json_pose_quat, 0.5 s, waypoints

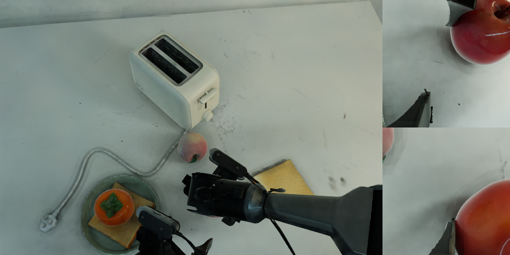R 197 -26 50, 19 -16 -97, -67 -74 -1, 76. L 125 46 75, 47 -61 -64, -56 -77 32, 99. Camera 24 47 767, 45 -5 -89, -10 -99 0
{"right": {"position": [0.197, -0.026, 0.050], "rotation": [0.043, 0.925, -0.357, 0.119], "gripper": 0.076}, "left": {"position": [0.125, 0.046, 0.075], "rotation": [0.262, 0.880, -0.217, 0.331], "gripper": 0.099}}

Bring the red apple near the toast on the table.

{"right": {"position": [0.196, -0.024, 0.049], "rotation": [0.044, 0.930, -0.342, 0.124], "gripper": 0.070}, "left": {"position": [0.138, 0.025, 0.081], "rotation": [0.155, 0.833, -0.307, 0.433], "gripper": 0.100}}
